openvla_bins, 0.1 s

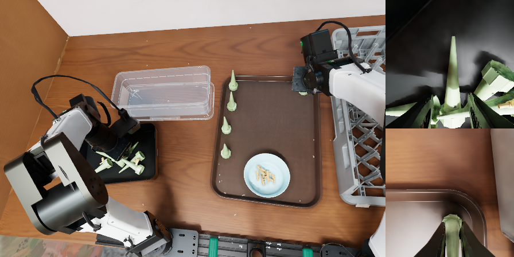R 340 -141 752, 24 -13 96, 97 7 -23, 13. L -219 72 802, 19 37 91, 82 46 -36, 32. Camera 754, -19 -38 -91

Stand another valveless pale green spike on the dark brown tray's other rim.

128 128 128 128 128 128 20 129 130 132 128 128 128 89
